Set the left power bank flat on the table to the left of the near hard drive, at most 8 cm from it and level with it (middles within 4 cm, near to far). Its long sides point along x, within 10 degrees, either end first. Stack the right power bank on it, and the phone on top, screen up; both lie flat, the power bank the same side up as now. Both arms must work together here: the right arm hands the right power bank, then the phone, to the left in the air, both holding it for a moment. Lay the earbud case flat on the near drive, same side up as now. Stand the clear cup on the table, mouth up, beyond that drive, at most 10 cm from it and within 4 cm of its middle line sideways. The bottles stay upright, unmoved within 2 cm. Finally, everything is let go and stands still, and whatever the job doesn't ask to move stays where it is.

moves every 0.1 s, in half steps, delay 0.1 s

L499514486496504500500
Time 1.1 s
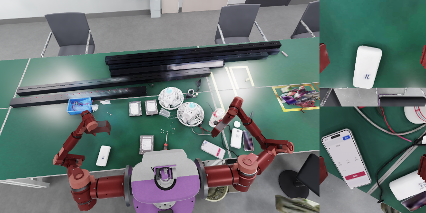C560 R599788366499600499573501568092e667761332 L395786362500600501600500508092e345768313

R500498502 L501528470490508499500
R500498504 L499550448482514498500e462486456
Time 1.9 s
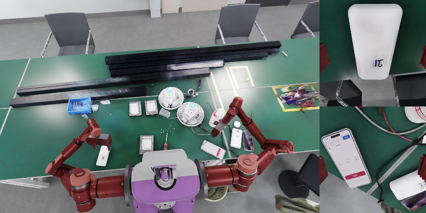C560 R599788366499600499573501568092e667761332 L393807340497597476599500487092e338768299

L501502494
L504500500
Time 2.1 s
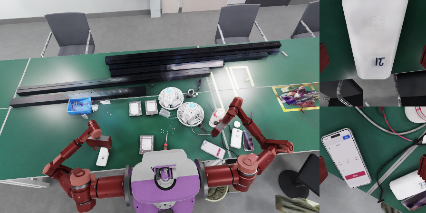C560 R599788366499600499573501568092e667761332 L392809338496597474599500486092e336767297

L504500500
L504500498
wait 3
R522502498500512500500 L499520492
R545506494500522498500 L499542484
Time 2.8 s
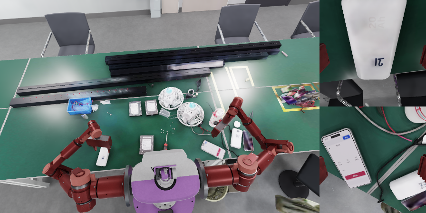C560 R600788366499600499574501567092e668761331 L393809339497597475599500486092e336767297

R573516491500538498500 L498552480
R593522490500550498500 L498554482
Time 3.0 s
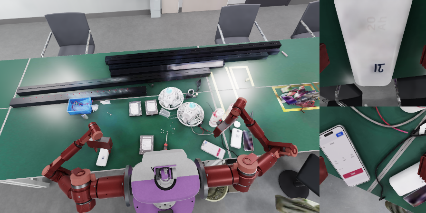C560 R605789366499600500581501559092e672759326 L393814337497597475599500487092e336767294

R600528501498554496500 L499542486
R600534509496556496500 L499530490
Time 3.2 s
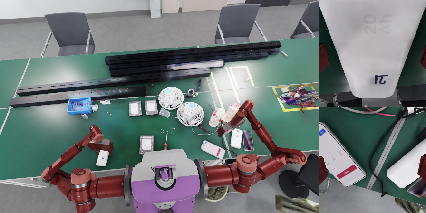C560 R615792365500600499591500542092e678756315 L393819335497597475599500487092e335768291

R595540519496556500493 L499514494500498500460
R590544528494556499493 L500504498500498500460
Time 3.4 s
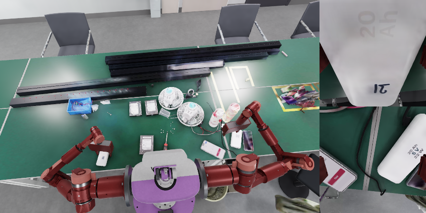C560 R626795367501600498598499521090e682753307 L392822334497597475599500486081e335768289

R583548536492554499500 L500500502500500500460e508514499
R577550541494552503500 L500500500500500500460e510516497
